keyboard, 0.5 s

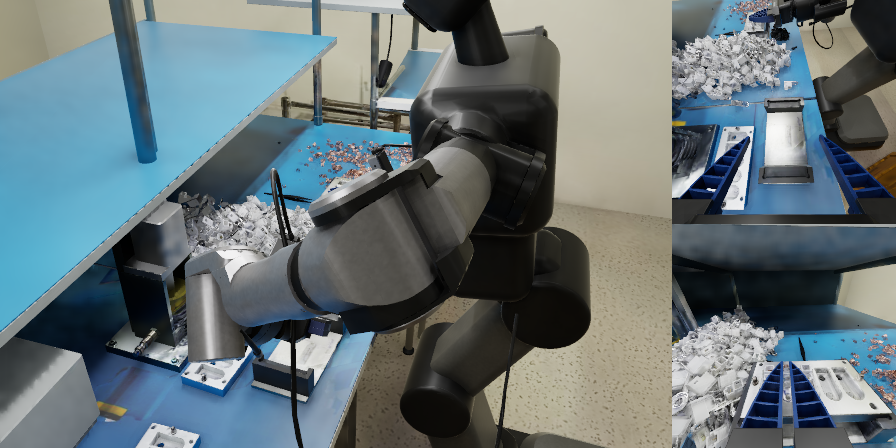R -3 683 1209, -92 13 37, 37 0 93, 8. L -70 643 732, 27 67 69, 93 0 -37, 102. Camera 755, 0 54 84, 100 0 0

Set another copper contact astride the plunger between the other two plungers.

R> w1 x4
